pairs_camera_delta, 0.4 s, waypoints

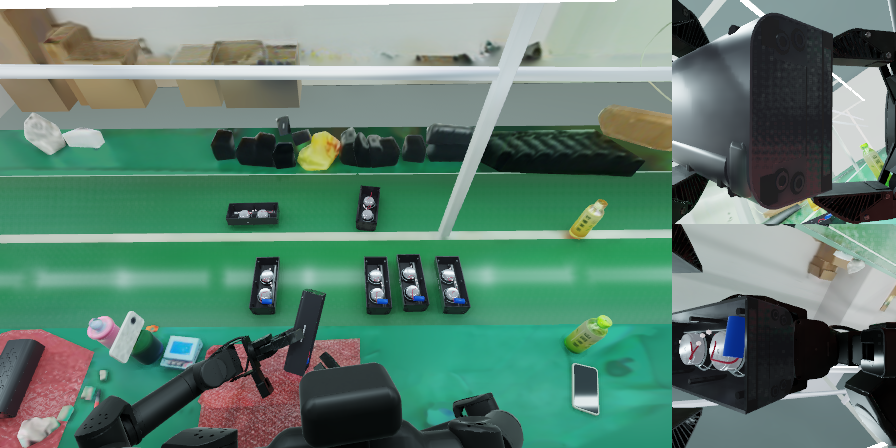R -59 370 1016, -66 -74 13, -9 -9 -99, 108. L -82 297 1020, 91 -41 -4, 8 9 99, 89. Camera 1244, -1 -64 -77

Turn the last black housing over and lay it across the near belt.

R: position x=-15 y=-21 z=-2 rotation rx=+0.8 ry=-1.2 rz=+0.9 grip=-1 | L: rotation rx=+0.1 ry=-0.1 rz=+0.0 grip=-41
